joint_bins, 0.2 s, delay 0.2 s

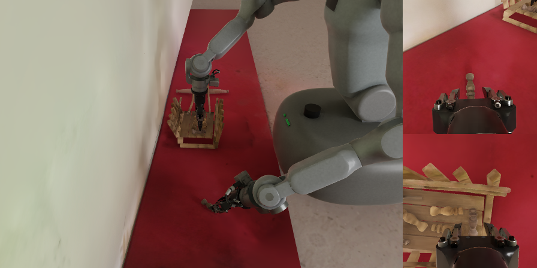R joints 2 68 -71 51 -54 44 -36, 529 -171 89, 0 0 -100, -8 100 0, 46. L joints 59 -61 -18 -60 0 3 40, 459 259 41, 51 -48 -72, -68 -73 0, 47. Camera 485 1060 920, 2 -81 -58, -100 -3 0

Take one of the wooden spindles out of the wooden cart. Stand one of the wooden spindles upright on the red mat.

125 131 127 121 124 128 134 120 121 124 131 139 131 124 127 122
